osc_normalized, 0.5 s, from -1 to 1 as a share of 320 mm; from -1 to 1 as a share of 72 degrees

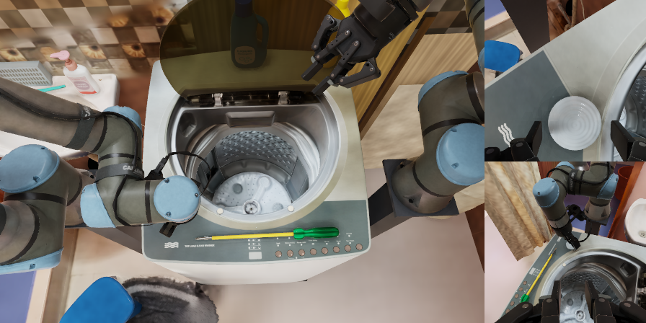R 77 -122 362, -30 64 -71, 90 43 0, 31. L -45 173 15, 22 19 -96, 86 -50 10, 78. Camera -274 5 824, 40 1 -92, -3 -100 -2

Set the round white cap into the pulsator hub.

[0.000, 0.000, 0.000, 0.000, 0.000, 0.000, 0.27, 0.006, 0.007, -0.026, -0.002, -0.002, 0.003, 0.13]
